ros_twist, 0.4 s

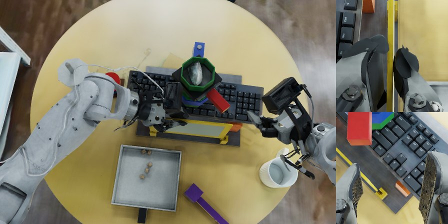R 462 -157 314, 56 60 -58, 73 -68 0, 49. L 438 15 199, 5 -86 -50, -100 -6 1, 4. Camera 221 22 918, 31 5 -95, 16 -99 0

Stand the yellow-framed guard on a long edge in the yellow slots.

right_twist: {linear: {x: 0.000, y: 0.000, z: 0.000}, angular: {x: 0.00, y: 0.00, z: 0.00}}
right_gripper: {position: 0.050}
left_twist: {linear: {x: 0.003, y: -0.009, z: -0.010}, angular: {x: 0.01, y: 0.00, z: -0.02}}
left_gripper: {position: 0.000}
